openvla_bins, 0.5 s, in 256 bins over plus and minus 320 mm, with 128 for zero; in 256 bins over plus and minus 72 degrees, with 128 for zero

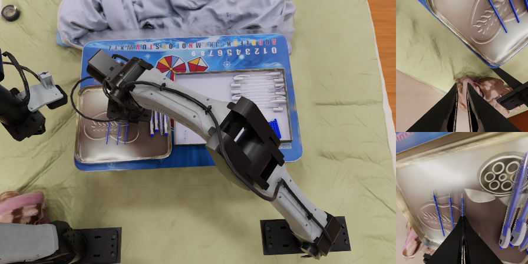R -186 -38 741, -30 27 91, 95 11 28, 2. L -373 -12 649, -2 31 95, 70 69 -20, 18. Camera 715, 3 -30 -95

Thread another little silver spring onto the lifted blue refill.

128 128 127 128 128 128 43 128 128 128 128 128 128 49
